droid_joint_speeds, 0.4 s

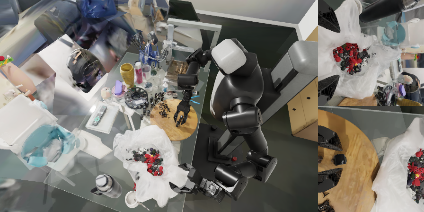R joints -44 -36 73 -127 -63 69 -17, 265 42 64, 14 48 -87, 96 -27 0, 40. L joints 33 8 61 -140 1 45 -77, 263 446 222, 75 -31 -59, -38 -92 0, 92. Camera 302 651 1172, 10 -55 -83, -98 -19 0

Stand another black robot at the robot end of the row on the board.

[0.00, 0.05, -0.29, -0.08, -0.45, 0.26, -0.32, 0.57, 0.00, 0.00, 0.00, 0.00, 0.00, 0.00, 0.00, 0.00]
